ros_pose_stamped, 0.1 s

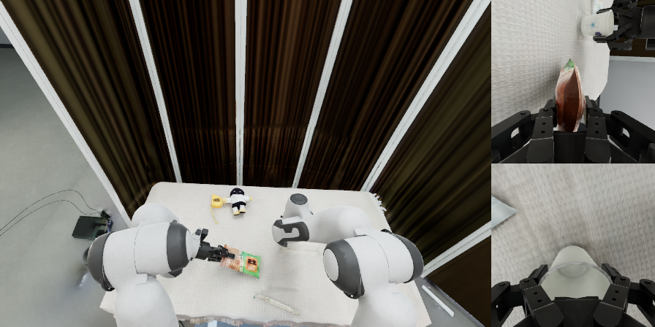R 519 -137 57, -1 0 -100, -95 30 1, 65. L 385 132 98, 0 -91 -42, 2 -42 91, 28. Camera -45 60 1150, 70 3 -72, 6 -100 3
right_pose: {position: {x: 0.5193, y: -0.1368, z: 0.0566}, orientation: {x: 0.591, y: -0.807, z: -0.004, w: 0.005}}
right_gripper: {position: 0.0649}
left_pose: {position: {x: 0.3850, y: 0.1320, z: 0.0975}, orientation: {x: 0.843, y: 0.007, z: -0.005, w: 0.538}}
left_gripper: {position: 0.0280}

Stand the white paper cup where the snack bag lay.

right_pose: {position: {x: 0.5259, y: -0.1373, z: 0.0465}, orientation: {x: 0.591, y: -0.807, z: 0.000, w: 0.002}}
right_gripper: {position: 0.0848}
left_pose: {position: {x: 0.3831, y: 0.1290, z: 0.0747}, orientation: {x: 0.850, y: 0.000, z: -0.003, w: 0.528}}
left_gripper: {position: 0.0321}
